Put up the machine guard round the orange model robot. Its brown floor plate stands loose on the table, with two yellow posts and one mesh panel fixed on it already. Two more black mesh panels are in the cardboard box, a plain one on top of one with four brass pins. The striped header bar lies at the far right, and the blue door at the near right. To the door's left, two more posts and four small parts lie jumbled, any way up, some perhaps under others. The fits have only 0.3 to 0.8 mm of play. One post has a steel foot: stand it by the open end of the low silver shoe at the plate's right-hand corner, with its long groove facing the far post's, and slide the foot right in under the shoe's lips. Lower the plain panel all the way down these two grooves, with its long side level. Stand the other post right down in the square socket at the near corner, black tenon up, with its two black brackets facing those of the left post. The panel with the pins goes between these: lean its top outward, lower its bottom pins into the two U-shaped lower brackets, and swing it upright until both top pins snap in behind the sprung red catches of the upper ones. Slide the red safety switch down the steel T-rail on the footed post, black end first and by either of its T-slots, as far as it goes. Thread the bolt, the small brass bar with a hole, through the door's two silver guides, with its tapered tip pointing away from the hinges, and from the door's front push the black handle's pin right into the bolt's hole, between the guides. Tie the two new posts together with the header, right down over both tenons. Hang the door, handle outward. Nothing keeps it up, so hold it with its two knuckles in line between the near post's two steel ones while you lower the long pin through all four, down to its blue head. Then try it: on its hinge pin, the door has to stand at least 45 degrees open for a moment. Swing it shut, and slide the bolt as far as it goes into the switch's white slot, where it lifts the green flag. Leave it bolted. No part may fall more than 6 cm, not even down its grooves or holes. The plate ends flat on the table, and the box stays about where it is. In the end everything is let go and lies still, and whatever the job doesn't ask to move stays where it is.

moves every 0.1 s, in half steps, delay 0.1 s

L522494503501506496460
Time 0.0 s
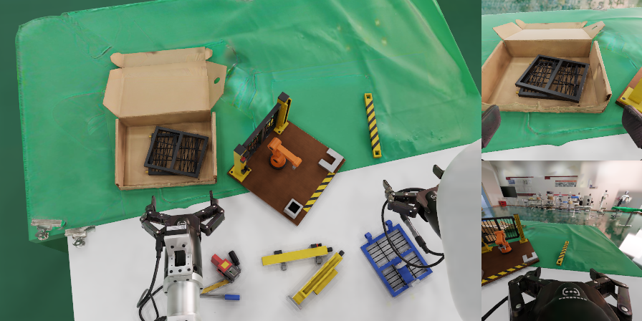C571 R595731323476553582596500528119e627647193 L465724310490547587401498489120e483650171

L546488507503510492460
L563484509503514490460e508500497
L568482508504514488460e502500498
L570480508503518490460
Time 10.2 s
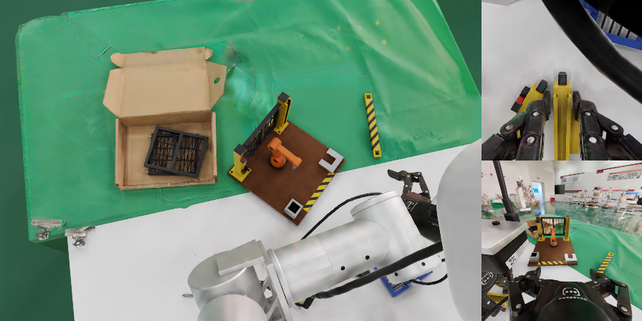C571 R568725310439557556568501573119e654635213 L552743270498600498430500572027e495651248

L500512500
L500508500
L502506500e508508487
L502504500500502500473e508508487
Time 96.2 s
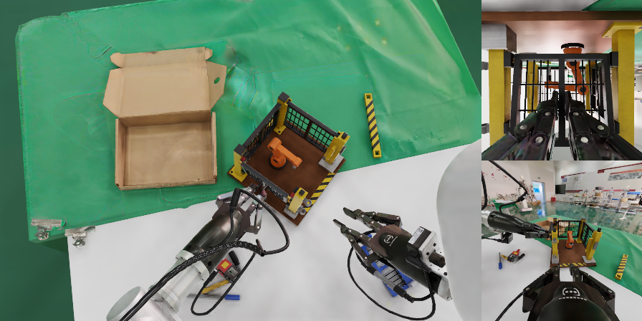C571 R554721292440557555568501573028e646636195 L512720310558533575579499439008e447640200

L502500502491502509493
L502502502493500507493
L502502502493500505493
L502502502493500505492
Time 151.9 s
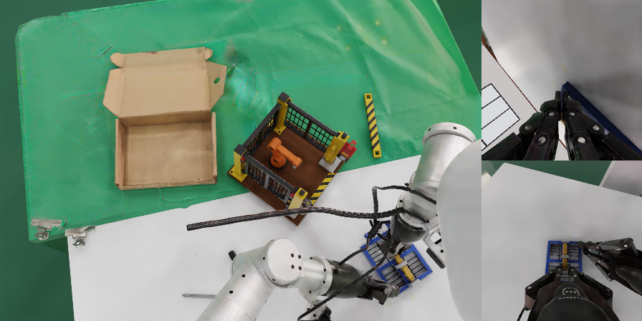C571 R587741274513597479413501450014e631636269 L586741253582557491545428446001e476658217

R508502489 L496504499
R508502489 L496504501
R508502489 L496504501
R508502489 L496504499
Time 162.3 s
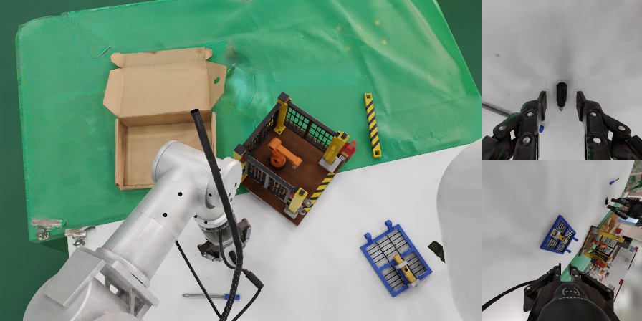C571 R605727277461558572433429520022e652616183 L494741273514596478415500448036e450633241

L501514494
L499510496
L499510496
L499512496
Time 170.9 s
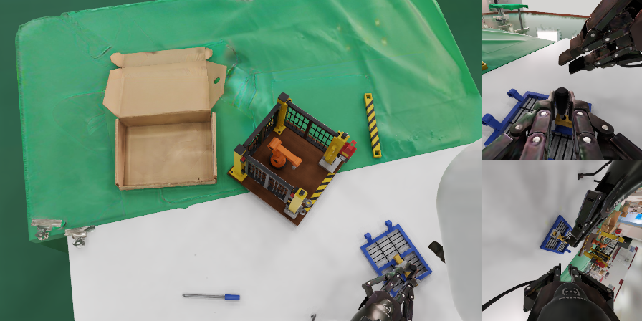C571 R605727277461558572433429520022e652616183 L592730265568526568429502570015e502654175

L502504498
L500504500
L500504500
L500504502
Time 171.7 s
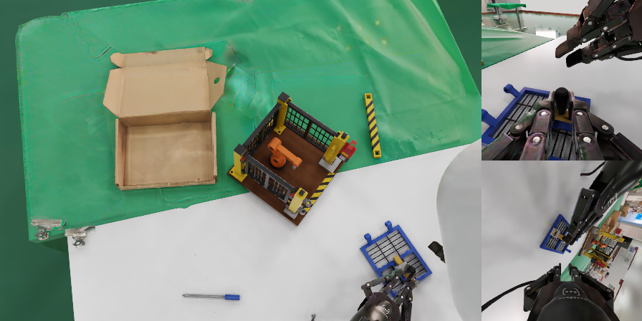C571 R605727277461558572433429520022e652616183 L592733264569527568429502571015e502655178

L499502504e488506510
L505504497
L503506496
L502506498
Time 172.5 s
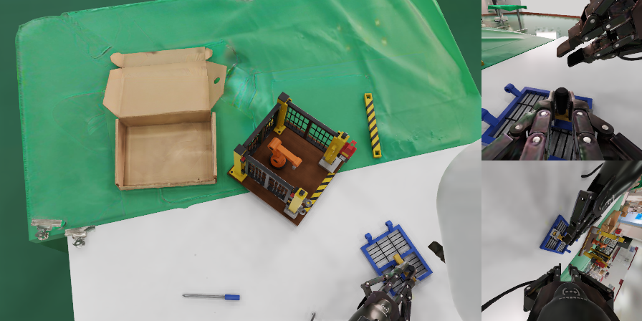C571 R605727277461558572433429520022e653616183 L593734265569525568429502571015e501656180

L500506498
L500506498
L498506498
L498506498
L500506498
L498506498
R498502500492502501493 L498506498500500502514
R496504499484504502493 L498506498500500502509
R492504501474504500494 L491502491500500502506
R490508501465506501500 L486490486
R486504502465508501500 L472486474
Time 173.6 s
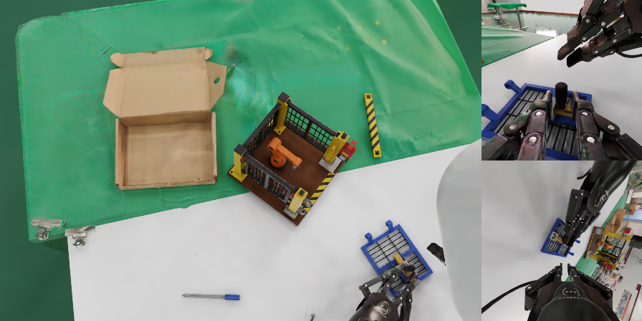C571 R605730276463568563434433534015e656613186 L591735264568527568429501571023e501656179

R484506502466506499500 L463482466
R483506504466508499500 L451488475499500508511
R484502510466508499500 L443492488497502518511
R484502510468508497500 L437494503496504524508e426470467
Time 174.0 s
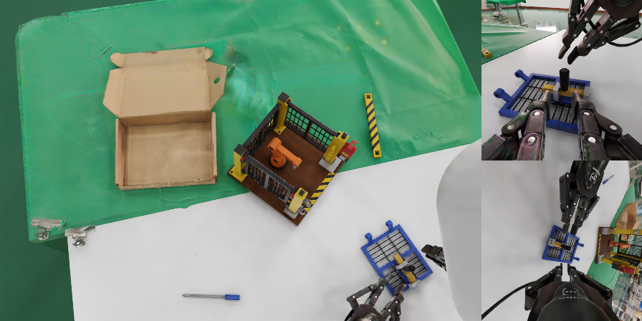C571 R603732275467583545437446556014e661612194 L583734258567531567430498571028e493652172

R487504508470508496500 L433498512496504528500e427472477
R487500508482506497500 L460492510497506520500
R490500511482504495500 L458490512497506520500
R490508501472510496500 L444498512494506525500
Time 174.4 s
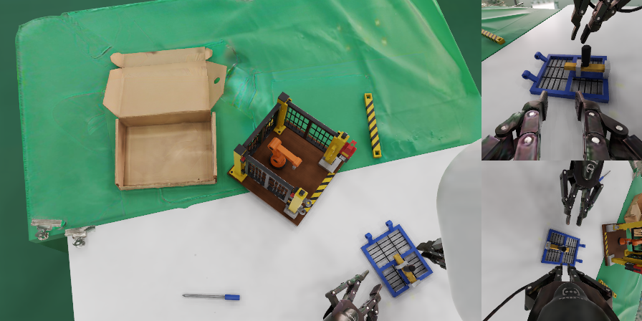C571 R601734275472592529440460569014e664617205 L570736259562546563433489573033e481647168

R490502513482506495500 L456496512497504520500
R492502513481506495500 L456492510495506519500
R490508501471510494500 L440500507490510527500
R492502515483508493500 L460492512495508518500
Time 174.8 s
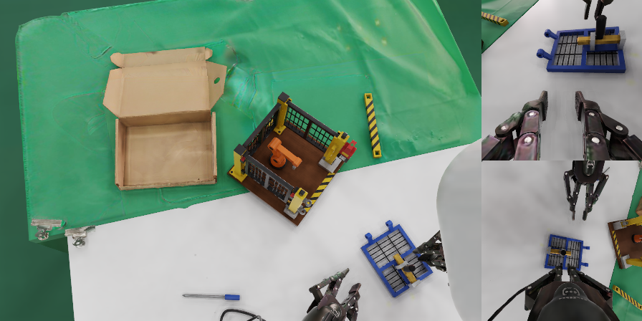C571 R599736274477597512444476579014e661626216 L558738260555561557439482577033e471643169

R490504515483508493500 L464486511494508515500
R492510501473512492500 L445498502486512524500
R490504511482508495500 L460490508493510517500
R492502511488506496500 L464488511494510515500
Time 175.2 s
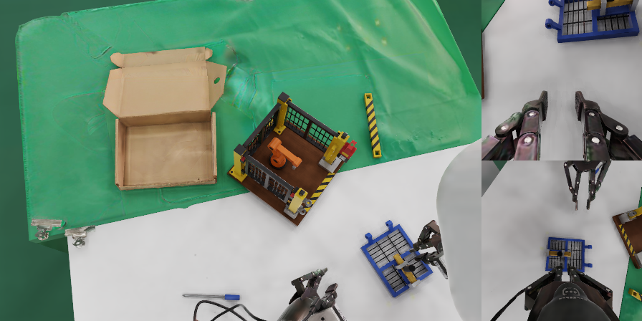C571 R598737276483598498449493586014e654636228 L546738261547574549447479583033e458641179

R494504499485506494500 L445498500486514524500
R493502503490504497500 L462492511493512517500
R495500505e507490521 L466488511492512513500e477496543
Re514482514 L446496498483514520500e473496557
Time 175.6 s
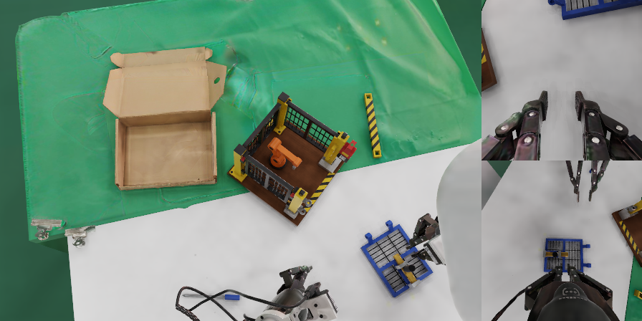C571 R597738276485598492452500588014e651639234 L538739260541583538456481588033e451641188

R506500499 L430492510484516526500
L434492508482520524500
L436492507481520521500
L431492512483520522500
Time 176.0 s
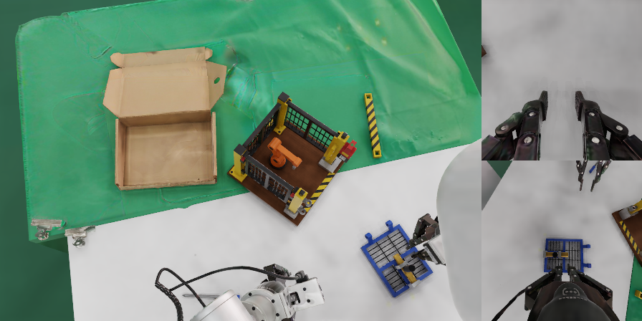C571 R597738276485599492452500587014e652637235 L524740257529594519470490595033e447640202

Re512484512 L437492505481522519500
Re514482514 L441492501479522517500
R503500505 L445492500477520517500
L451492501480518515500
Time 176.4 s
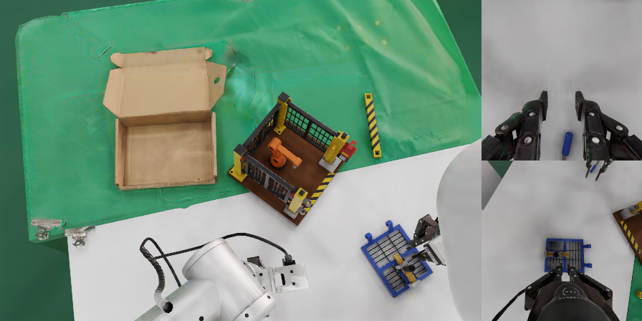C571 R597738275485599491451500587014e654636237 L511739255517599498486504599033e446639216

L471494504487512508500
L476496500489510506500
L477496495489512506500
L478496499491510505500e498484540
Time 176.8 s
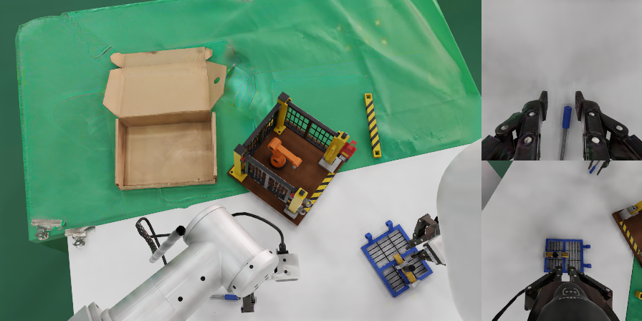C571 R597738276485599492451500587014e654635237 L503738253508598484496516599033e447639226

Re509488509 L484498498491508505500e496480538
Re509486509 L481500503493508505500
L490498501493508503500
L492498501496504501500
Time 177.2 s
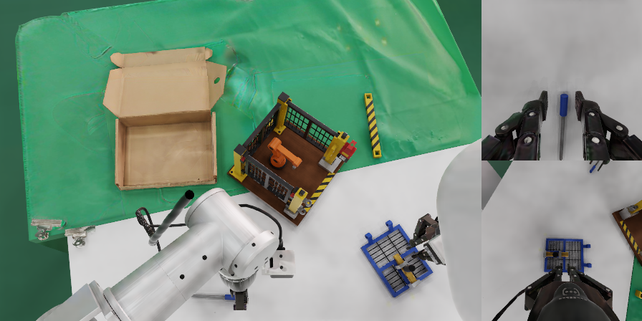C571 R597738276485599492451500587014e655634238 L499737252504597478500522597033e448636231

L494498499496504501500
L492498499496506501500e499488520
L496498499496506501500e499488522
L493500503
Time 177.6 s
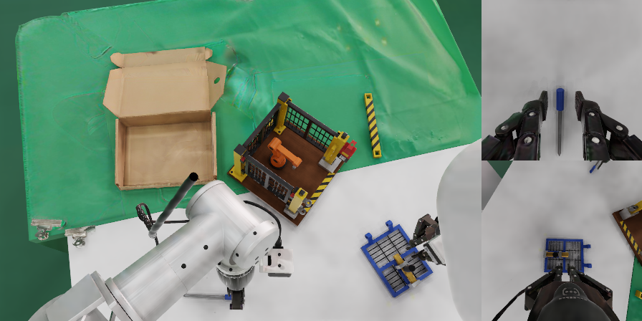C571 R597738276485599491451500587014e655634238 L497737251502597474502526597033e448636234

hold
L504500501
L504500503
L504500503
L504500503
L504500501
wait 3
L502502500
L500506498
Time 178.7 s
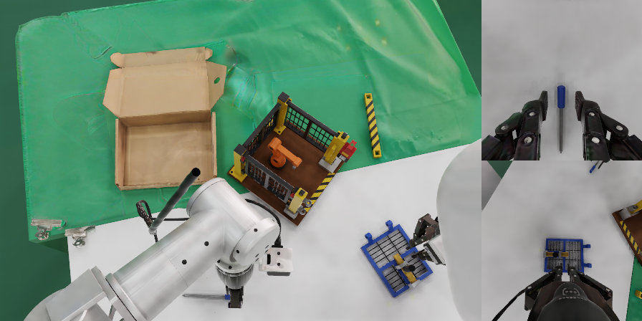C571 R597738276485599492451500587014e655634238 L497737251502597474503526597033e448635235

R500502498 L498510498
R498504498 L499512496
R498506498 L499512496
R498510498 L499510494
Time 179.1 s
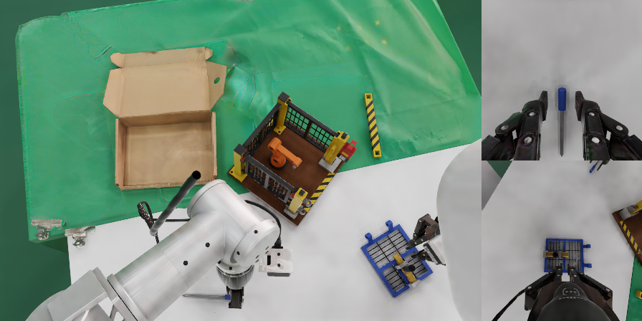C571 R597738276485599492452500588014e655634238 L497739251502597474503526597033e448635235

R496512497 L499510496500502500500
R497514495 L499510496
R497510495 L499508496
R495510495 L499508496
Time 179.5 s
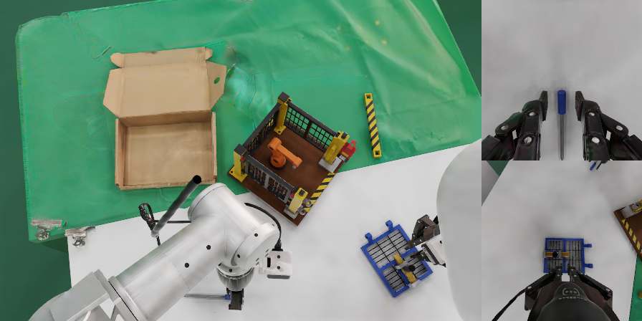C571 R597740276485599492452500588014e654635238 L497741251502597474504526597033e448636234

R494512497 L498510498
R494512497 L501510496
R496510497 L501508496
R496510497 L499508496
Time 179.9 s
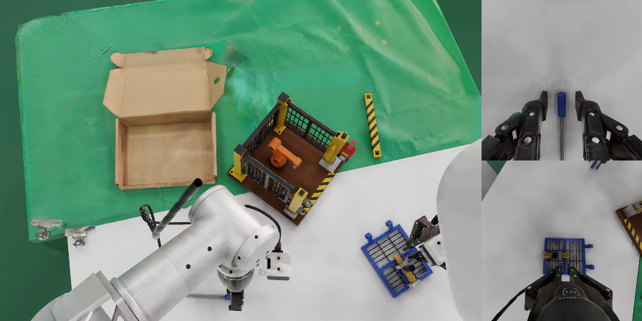C571 R597742275485599492452500588014e654636238 L497742250502597474504526597033e449637234

R497512495 L498510498
R495512495 L499510496
R497508495 L498506498
R496506497 L498504498e507510493
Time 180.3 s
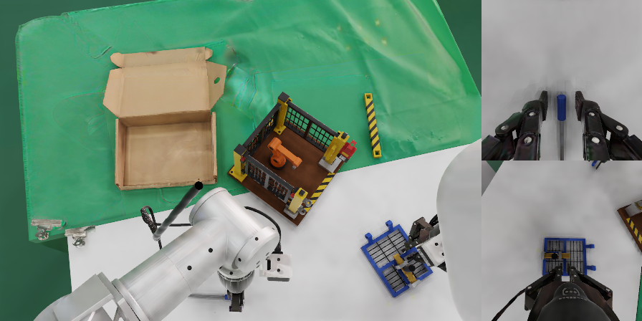C571 R596744275485599492452500588014e653636237 L497744250502597474504526597033e449637233

R496508497 L498506498e507510493
R496506497500498500486 L501504496498500502466
R496502497500498500486 L498502500500500502466
R496500499500500500492 L498500500500500500478
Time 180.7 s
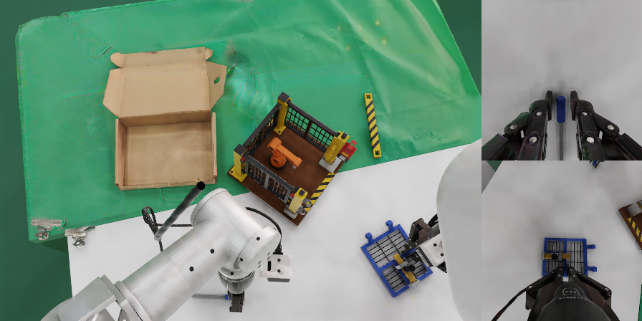C571 R596745275485599492452500588008e653637237 L498744249501597474504526596011e450638233

R496500499500500500492 L496500499500500500489
R496502499500498500492 L496500499500498500489
R498500500 L498500500500500500489
R498500500
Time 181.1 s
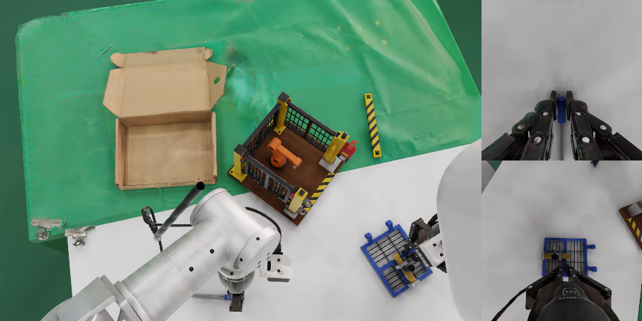C571 R596745275486599491451500587008e653637237 L497744249501597474504526597012e450638233

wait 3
L500490500
L500480500
L512464500499500496490
L525452498499500492490
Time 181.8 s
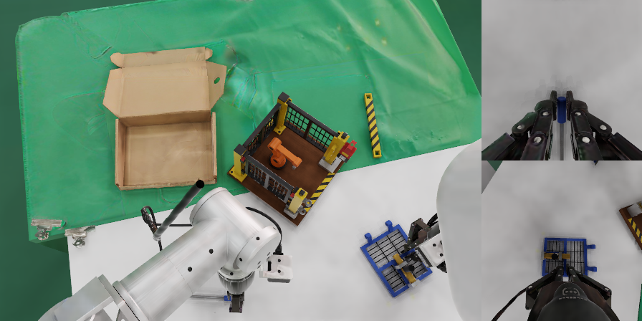C571 R596745275486599491451500587008e652637238 L499740248503596473505527596012e449637233

L541454496498502486490
L554460492495504481490
L558462492495504481490
L533476499498502490490e494484515
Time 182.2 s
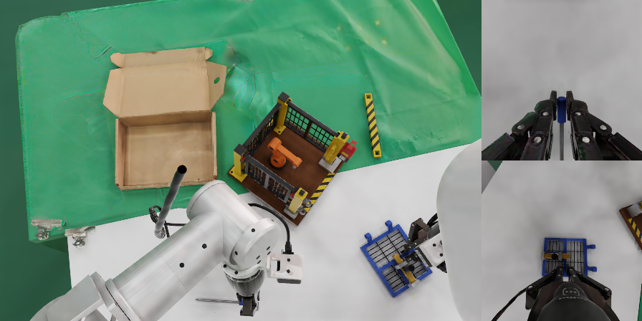C571 R596745275486599491451500587008e652637238 L509732246514594469510530595012e448636234

L537476495498502488490e492482515
L548470491496504483490
L558464490495504479490
L541476498496502485490
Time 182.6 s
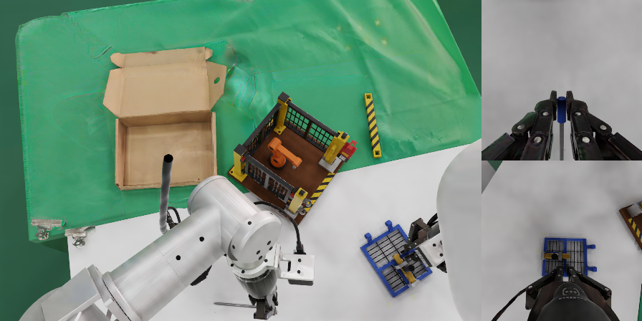C571 R596745275486599491451500587008e652637238 L517727244522591466515531594012e447634236

L541476498496502487490
L556468490495502481490
L562464491495504479490e501494510
L541476494498502488490e498492512
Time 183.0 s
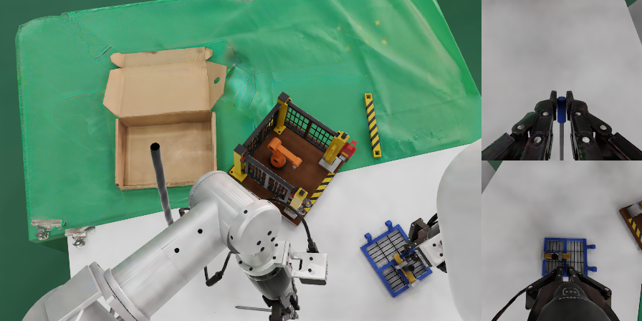C571 R596745275486599491451500587008e652637238 L529719241534585461522533592012e448634237

L539478496498502488490
L554468488495504481490
L562464489493502479490
L541476494496502485490
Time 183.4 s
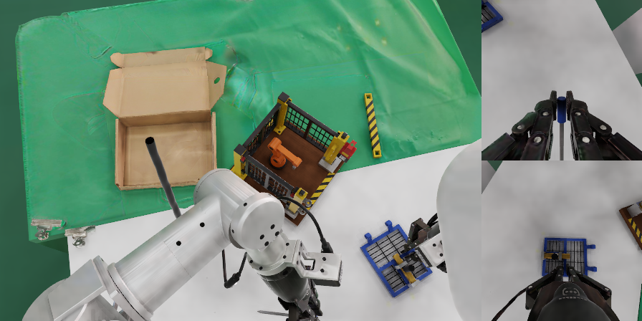C571 R596745275486599491451500587008e652637238 L537714239542581458527533590012e449634238

L541476494496502485490
L556468490495502481490
L564464489493502479490
L542476492496502487490e508502511
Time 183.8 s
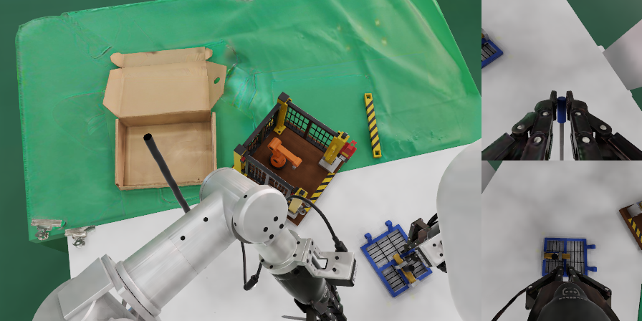C571 R596745275486599491451500587008e652637238 L548708237551573454533533588012e452636239

L541476494496502487490e508500511
L552466491495502481490
L562460493495502479490
L539476496496500487490
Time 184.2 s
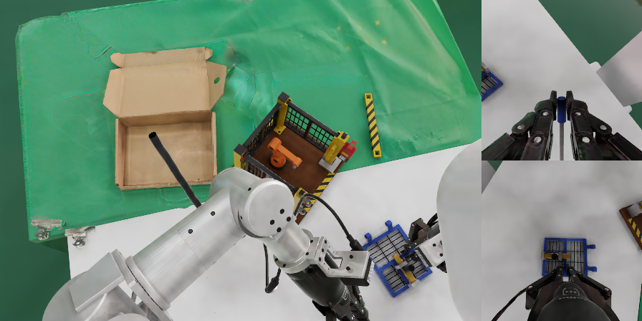C571 R596745275486599491451500587008e652637238 L558701235558565450539531587012e454638241

L536468503498498486490
L543454508497496481490
L551446510497494479490
L544444517499490480490
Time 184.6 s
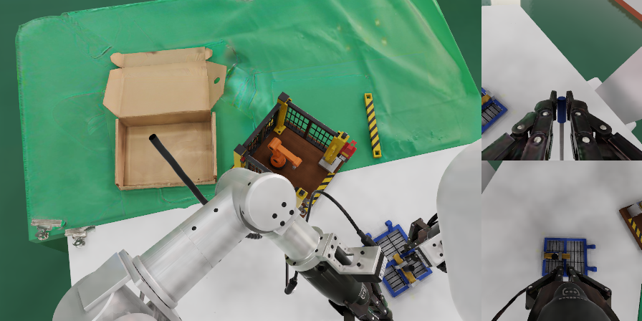C571 R596745275486599491451500587008e652637238 L568692235567555450541528587012e456640240

L540438520499490480490
L535440523499490482490
L522462515500492488490
L522460515500492488490
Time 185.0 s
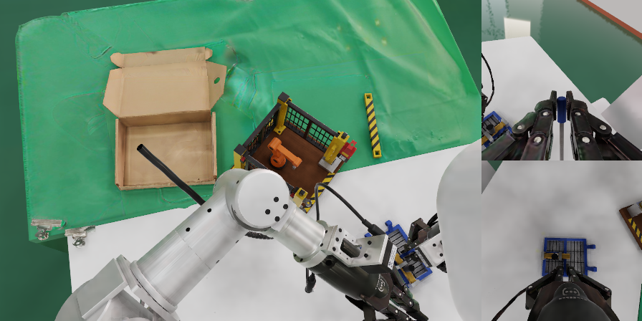C571 R596745275486599491451500587008e652637238 L575681239577545454539524589012e456641238

L529446520498490484490
L535438525499488482490
L522460515500492488490
L522460515500492488490
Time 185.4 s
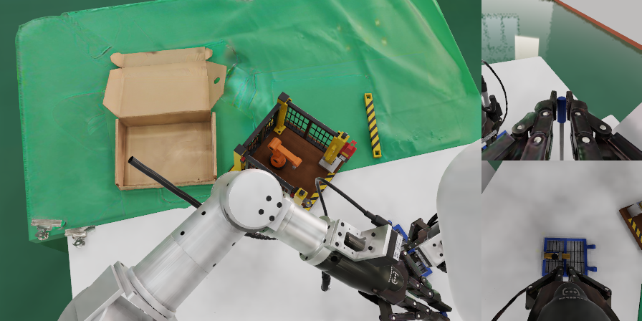C571 R596745275486599491451500587008e652637238 L580671243584536459535521591012e456642236

L529446520500490484490
L535438523501488482490
L524458516500492486490
L524458514498494486490
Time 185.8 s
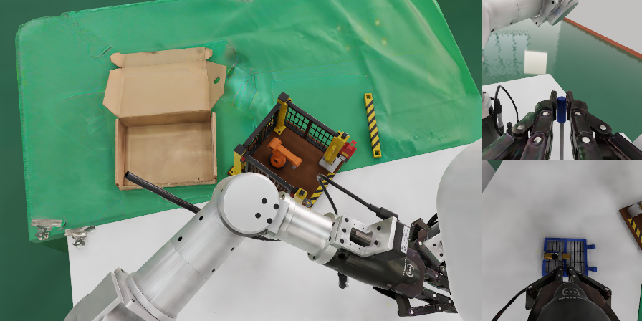C571 R596745275486599491451500587008e652637238 L585662246589528465531517593012e456643235

L531446521498490484490
L535436525499488482490
L522456513500492488490
L519458519500490488490
